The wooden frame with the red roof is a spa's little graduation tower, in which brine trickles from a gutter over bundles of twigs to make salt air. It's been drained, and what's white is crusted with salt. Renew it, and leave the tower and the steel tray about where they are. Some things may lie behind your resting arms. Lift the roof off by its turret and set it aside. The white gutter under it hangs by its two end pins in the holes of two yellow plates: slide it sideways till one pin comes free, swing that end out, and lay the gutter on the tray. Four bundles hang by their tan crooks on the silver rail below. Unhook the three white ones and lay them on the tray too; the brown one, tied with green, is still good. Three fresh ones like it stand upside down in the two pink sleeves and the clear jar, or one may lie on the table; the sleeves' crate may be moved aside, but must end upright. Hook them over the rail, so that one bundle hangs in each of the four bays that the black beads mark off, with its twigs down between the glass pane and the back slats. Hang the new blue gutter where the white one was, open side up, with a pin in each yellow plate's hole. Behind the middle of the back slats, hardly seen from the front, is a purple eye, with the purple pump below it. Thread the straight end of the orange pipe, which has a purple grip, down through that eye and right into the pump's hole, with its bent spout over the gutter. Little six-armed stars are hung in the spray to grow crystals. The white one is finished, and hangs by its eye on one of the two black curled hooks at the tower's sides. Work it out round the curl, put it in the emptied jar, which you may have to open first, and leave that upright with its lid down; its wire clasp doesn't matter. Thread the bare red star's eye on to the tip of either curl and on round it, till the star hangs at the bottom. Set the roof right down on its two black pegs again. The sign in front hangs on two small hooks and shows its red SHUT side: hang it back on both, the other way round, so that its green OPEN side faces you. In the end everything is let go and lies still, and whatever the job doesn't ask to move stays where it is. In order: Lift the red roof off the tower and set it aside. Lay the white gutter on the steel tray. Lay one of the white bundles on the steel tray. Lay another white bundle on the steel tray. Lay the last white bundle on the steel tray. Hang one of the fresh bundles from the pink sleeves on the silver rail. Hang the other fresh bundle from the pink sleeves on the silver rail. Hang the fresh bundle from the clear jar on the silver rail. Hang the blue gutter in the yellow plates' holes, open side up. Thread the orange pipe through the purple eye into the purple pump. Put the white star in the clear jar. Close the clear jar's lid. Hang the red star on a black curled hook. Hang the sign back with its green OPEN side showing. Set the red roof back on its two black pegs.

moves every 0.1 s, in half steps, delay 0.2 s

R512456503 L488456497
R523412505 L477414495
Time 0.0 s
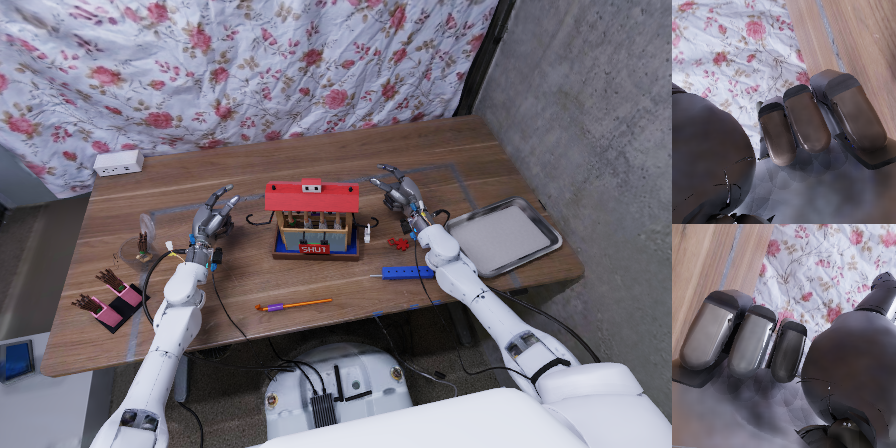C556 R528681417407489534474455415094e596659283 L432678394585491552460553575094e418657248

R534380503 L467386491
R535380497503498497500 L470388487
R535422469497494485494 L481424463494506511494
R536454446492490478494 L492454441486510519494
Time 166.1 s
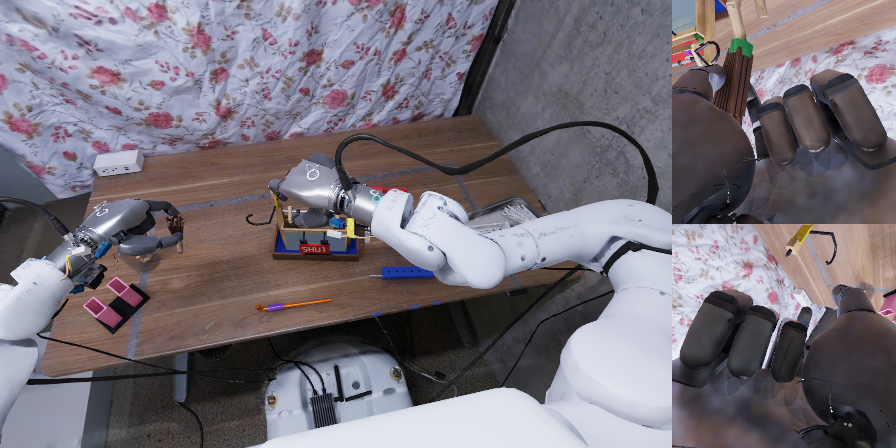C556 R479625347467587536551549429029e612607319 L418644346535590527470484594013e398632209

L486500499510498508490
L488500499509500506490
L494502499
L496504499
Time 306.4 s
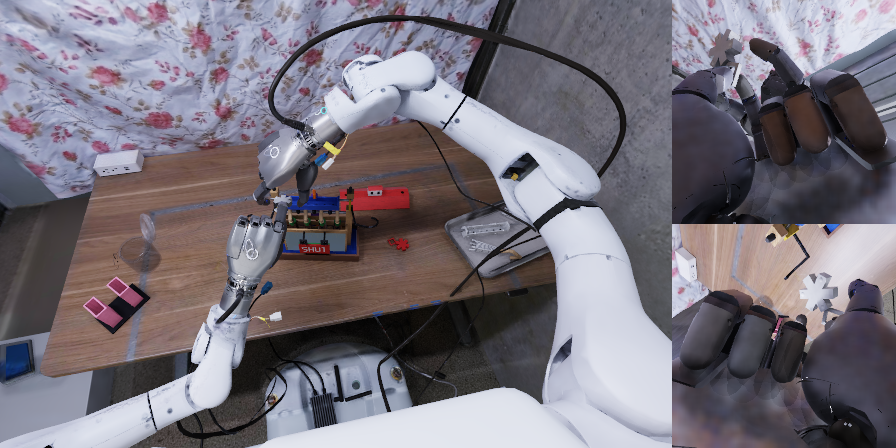C556 R473632360491598515600509499056e581595335 L472638354498531595496405531001e394634238

hold
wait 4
R525510505495508503500 L471498502490498498500
R551520511492518507500 L441498506483496494500
R565528514492524509500 L427490507482494496500
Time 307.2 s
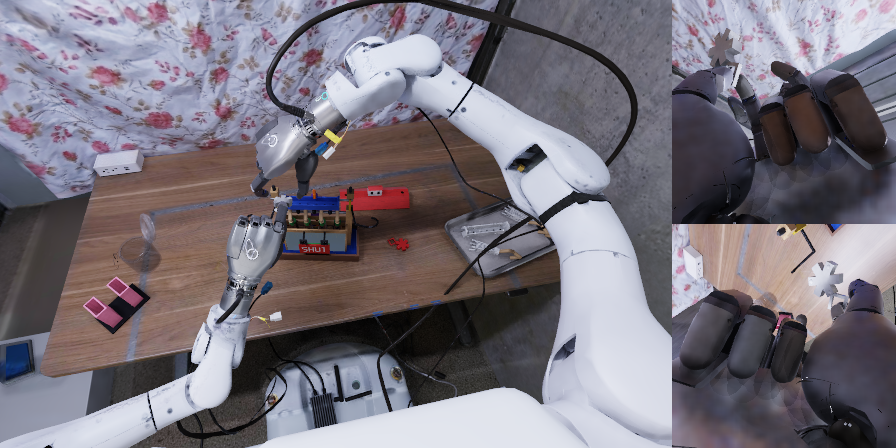C556 R475629361491598517599510497056e585593334 L471639354498534594495406534001e393631238

R542520505495514505500 L456488503490498498500
R540520505495512505500 L458492503490498498500
R550520507492518509500 L441502506484496497500
R565528514492524509500 L427500507484494499500
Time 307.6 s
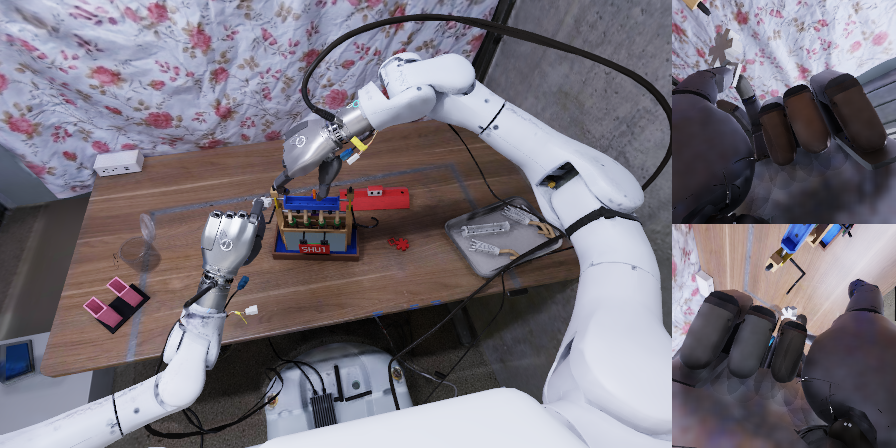C556 R484633363488598514598514485056e597598329 L459640355497546589490411545001e388619234

R541522507495514505500 L458494503492498498500
R538520504495514505500 L458496505490498498500
R546522506492518509500 L441510506482496496500
R561530511492522509500 L413516506477494495500e513478421
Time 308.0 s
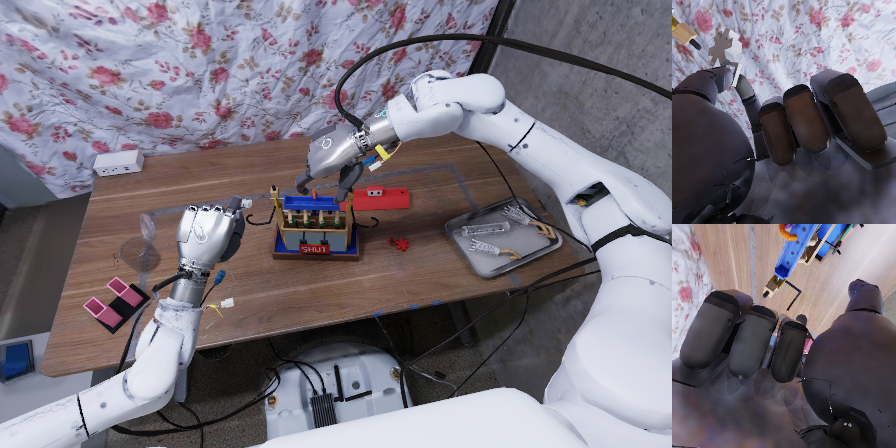C556 R494637366485598512594517472056e608601322 L450640357496553585487416552001e385610230

R542522505493514505500 L423512504480494496500e514488425
R540522505493514505500 L407512504477492495500e516492417
R543522507492520507500e540514455 L390514507473490494500e519506412
R557532510492524507500e546512447 L376516506469488493500e521514414
